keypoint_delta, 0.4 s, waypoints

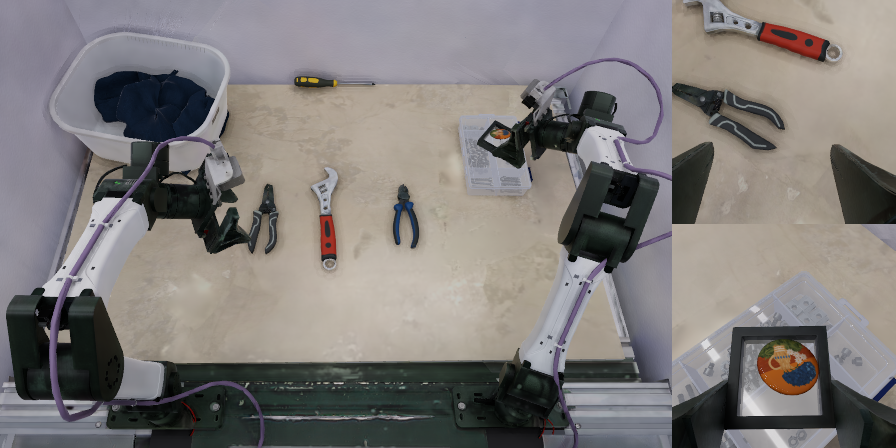R 384 883 711, -68 46 57, 64 -2 77, 72. L -171 805 469, 78 54 31, 37 -1 -93, 87. Camera 962, 1 87 49, 100 -1 0

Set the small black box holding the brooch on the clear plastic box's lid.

R497510496520493527467498466 L500500500502500496498500504
